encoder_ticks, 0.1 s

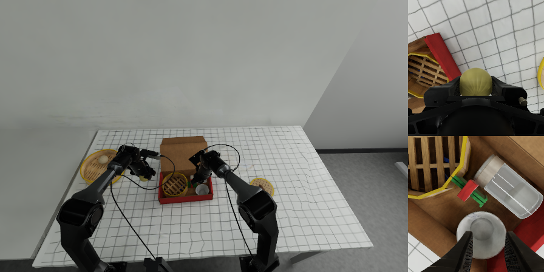R joints 28 107 -87 5 62 -13, 358 -78 113, 14 16 -98, 67 -74 -2, 27. L joints -17 105 -88 -1 69 3, 379 196 125, 11 -4 -99, 32 95 -1, 47. Camera -94 -61 910, 68 -4 -73, -4 -100 2
2370,3270,1055,2100,2751,1901,27,1858,3238,1052,2040,2838,2085,47

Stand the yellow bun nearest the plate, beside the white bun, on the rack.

2240,3171,1197,2140,2694,1782,29,1721,3243,1039,2051,2840,2052,40
